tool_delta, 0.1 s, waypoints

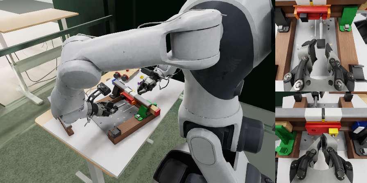R 10 607 799, -70 38 -61, -66 0 75, 0. L -120 601 656, 65 51 57, 66 0 -75, 20. Camera 698, 0 60 80, 100 0 0

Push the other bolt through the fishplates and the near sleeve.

R502497509500499501500 L501499500500501500480
